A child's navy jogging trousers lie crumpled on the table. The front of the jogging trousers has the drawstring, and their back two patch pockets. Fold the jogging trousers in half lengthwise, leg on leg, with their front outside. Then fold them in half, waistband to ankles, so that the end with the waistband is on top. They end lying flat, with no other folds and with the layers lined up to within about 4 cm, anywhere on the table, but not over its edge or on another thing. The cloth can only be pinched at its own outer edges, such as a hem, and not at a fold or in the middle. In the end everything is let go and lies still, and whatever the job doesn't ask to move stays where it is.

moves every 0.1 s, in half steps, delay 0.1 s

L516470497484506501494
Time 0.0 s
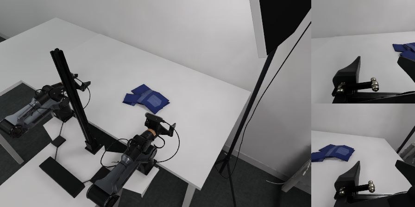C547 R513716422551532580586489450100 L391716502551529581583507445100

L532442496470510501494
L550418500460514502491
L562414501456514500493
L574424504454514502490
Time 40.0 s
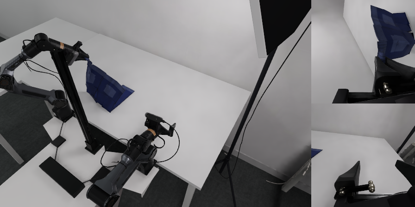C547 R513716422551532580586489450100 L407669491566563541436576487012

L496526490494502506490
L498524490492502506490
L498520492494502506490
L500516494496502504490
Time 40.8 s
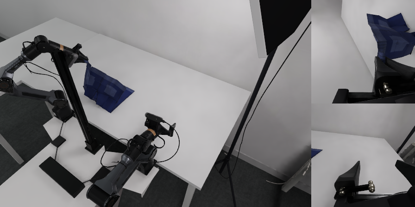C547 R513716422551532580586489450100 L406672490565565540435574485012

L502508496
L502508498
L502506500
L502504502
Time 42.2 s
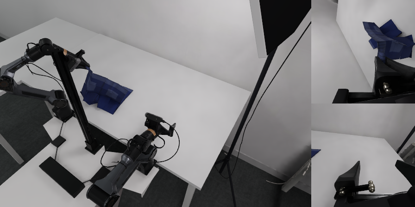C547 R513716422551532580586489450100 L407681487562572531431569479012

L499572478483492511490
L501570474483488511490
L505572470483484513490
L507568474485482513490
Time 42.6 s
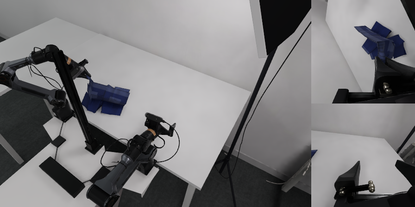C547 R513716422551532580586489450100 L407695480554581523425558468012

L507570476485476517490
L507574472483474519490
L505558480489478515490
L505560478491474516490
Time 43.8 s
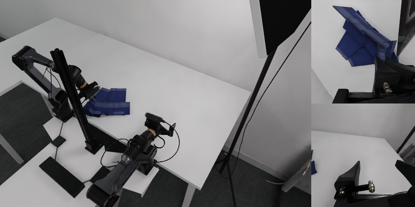C547 R513716422551532580586489450100 L408724468520596520435528430012

L507542482490484500490
L507536484490488498490
L505534486490490498490
L503534488488490499490
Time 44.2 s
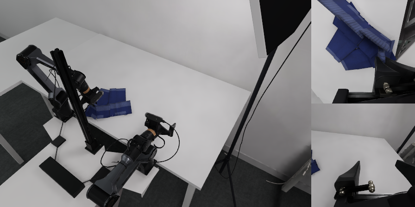C547 R513716422551532580586489450100 L409733465514598517442522422012

L504530492490492498490
L504526492490494498490
L504522494492496500490
L502520494494496500490
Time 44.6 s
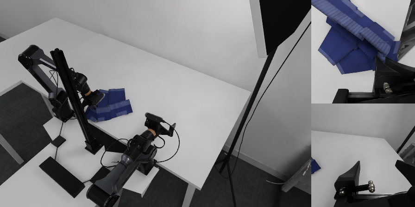C547 R513716422551532580586489450100 L409738463513598512446517417012

L502520494494496500490
L502520494494496500490
L502516496
L500510498
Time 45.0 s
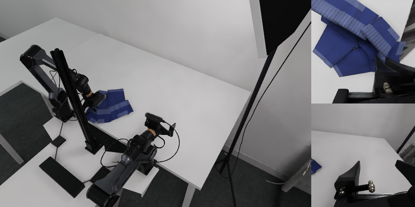C547 R513716422551532580586489450100 L410741462512599509449514415012

L500504498
hold
hold
hold
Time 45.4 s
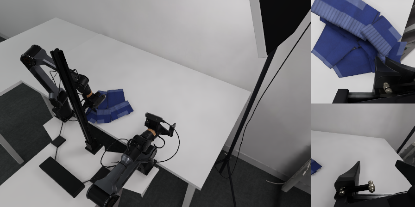C547 R513716422551532580586489450100 L410741462512599508449513415012

hold
hold
hold
hold
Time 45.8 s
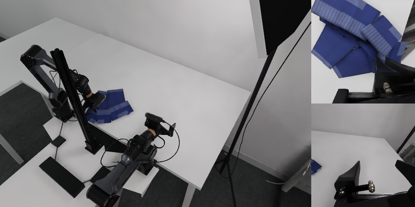C547 R513716422551532580586489450100 L410742462512599508449513415012

hold
R495474512492492496500 L500500500500500498509
R489446525482482493500
R487440527482480491500
R485436531477478489492 L500498500500500500514
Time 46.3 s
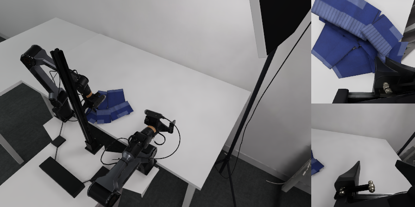C547 R512712423548534580587487453100 L409742462512599508449513415012

R486440535473476487492 L500498500500500500506
R490450533475478489495
R490448537475478489495 L500498502500500500506
R490448543473476487500 L500498500500500500508
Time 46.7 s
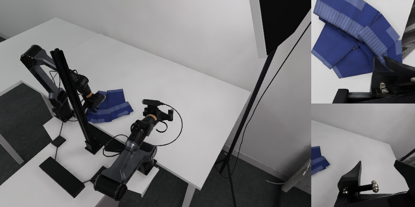C547 R510701429540540582591477466093 L409742462512599508449513415019

R490454539475478489500 L500498500500500500505
R490458547475476487495 L500492500500500500506
R487460555475472487495 L500486500500500500506
R486468551480476491500 L500486500
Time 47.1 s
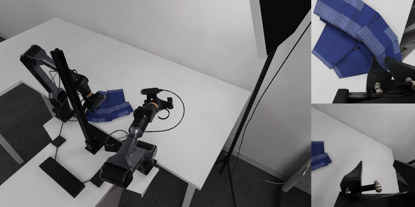C547 R508691437533549581592466483086 L409741462513599508449514415030

R481464559477474489500 L500470500
R479462569475470489500 L498456498
R478464579473468485492 L494450504
R478472581473466483492 L491454510500498502500
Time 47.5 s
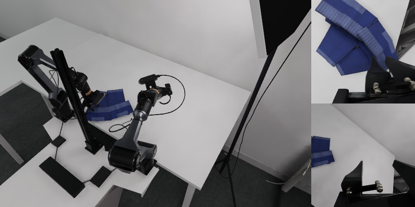C547 R505683448524556579591459502083 L409737462513599508449514415032

R479486563479474489500 L491468510
R477492561479474487495 L487476525500496506500
R471496567479472487500 L482480537502494506500
R475496561481476489500 L482484537502494506500
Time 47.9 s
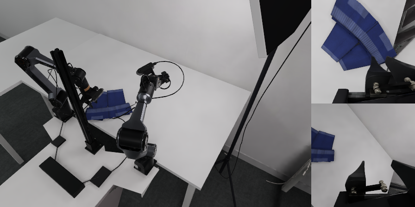C547 R502680459515563576586454521075 L408732465512599509450513414032

R475502563481474487500 L480486539500494506500
R471506569481472485500 L480486543500494506500
R473504561483474487500 L482486537500496506500
R467512562483474487492 L482488539500496506500
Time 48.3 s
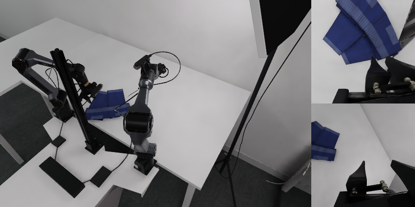C547 R498680470510570571580452536074 L405730471509599509453513412032

R463520564481474487492 L480488541498496506500
R463522560483474487500 L482488539498496504500
R461526560483474485500 L480490539498496504500
R457530562483472485500 L480492543498494504500
